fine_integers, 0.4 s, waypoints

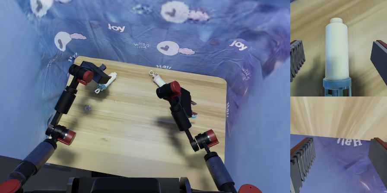R 443 -318 127, 0 -68 -73, 100 1 0, 49. L 647 179 123, 39 -32 -86, -64 -77 -1, 60. Camera 62 -34 1238, 37 -1 -93, 1 -100 2
44309,-31832,12652,17766,17890,-7045,4934,64710,17910,12262,27024,-9882,7325,5956

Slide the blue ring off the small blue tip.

done
